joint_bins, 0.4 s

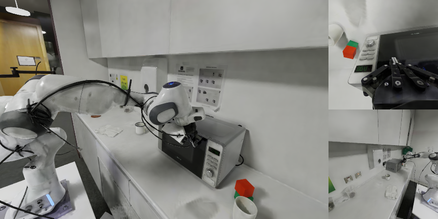R joints 88 -39 -114 -92 -31 133 -15, 603 -465 206, 45 -10 -89, 14 99 -3, 0. Camera 97 -789 571, 64 71 -31, 75 -66 3

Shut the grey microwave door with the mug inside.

130 128 127 130 127 126 128 0
